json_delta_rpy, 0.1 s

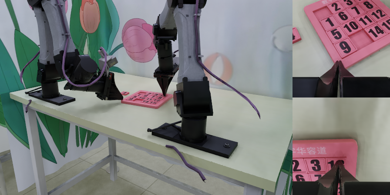R 274 -58 26, 25 2 -97, 14 -99 2, 0. L 121 46 27, 91 -34 -24, -35 -94 -2, 0. Camera -529 -539 295, 78 55 -30, 58 -81 0

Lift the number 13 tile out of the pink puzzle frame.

{"right": {"position": {"x": -0.6, "y": 7.3, "z": 1.3}, "rotation": {"roll": 0.7, "pitch": 0.0, "yaw": 0.0}}}
